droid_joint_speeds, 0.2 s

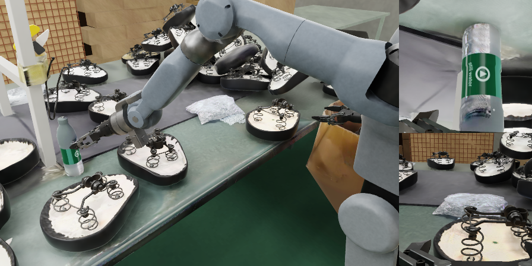R joints -112 69 33 136 15 -5 5, 367 -217 176, 96 13 -24, 14 -99 2, 103. L joints 135 72 -23 -63 -10 21 7, 754 543 147, 73 47 -49, -54 84 0, 102. Camera -161 756 661, 69 -53 -49, -61 -79 1

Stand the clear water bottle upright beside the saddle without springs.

[0.00, 0.00, 0.00, 0.00, 0.00, 0.00, 0.00, 0.00, 0.01, 0.00, -0.01, 0.02, 0.00, -0.01, 0.00, 0.00]
